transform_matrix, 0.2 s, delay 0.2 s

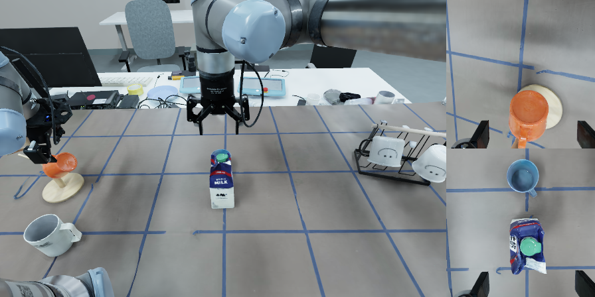R 438 5 284, 0 0 -100, 1 -100 0, 88. L 452 469 232, 32 21 -92, -93 -9 -35, 88. Camera -19 -14 640, 74 2 -67, 0 -100 -2
right matrix: 1.000 0.005 -0.001 0.438 0.005 -1.000 -0.001 0.005 -0.001 0.001 -1.000 0.284; gripper: 0.088
left matrix: 0.159 -0.934 0.320 0.452 -0.972 -0.092 0.214 0.469 -0.171 -0.346 -0.923 0.232; gripper: 0.088

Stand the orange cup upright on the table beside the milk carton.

right matrix: 1.000 0.005 -0.001 0.438 0.005 -1.000 0.000 0.005 -0.001 0.000 -1.000 0.284
left matrix: 0.180 -0.925 0.334 0.456 -0.963 -0.096 0.253 0.495 -0.202 -0.367 -0.908 0.211
